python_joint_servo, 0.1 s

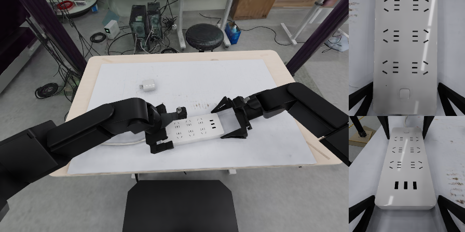R joints -29 40 41 -84 -31 75 15, 442 -130 19, -16 82 -55, 98 19 0, 99. L joints 30 -35 -60 114 46 -16 -72, 405 50 20, 8 -43 -90, -98 -19 0, 99. Torso joints 120. Base. Camera 217 27 469, 50 0 -87, 0 -100 0
right.servo_j([-0.501, 0.704, 0.713, -1.464, -0.543, 1.307, 0.268])
right.gripper.move(0.099)
left.servo_j([0.525, -0.607, -1.049, 1.982, 0.796, -0.284, -1.252])
left.gripper.move(0.099)
torso.move(0.120)
base.move(0.000, 0.000, 0.000)

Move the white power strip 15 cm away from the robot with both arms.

right.servo_j([-0.501, 0.704, 0.718, -1.465, -0.543, 1.301, 0.268])
left.servo_j([0.526, -0.607, -1.049, 1.981, 0.795, -0.284, -1.251])
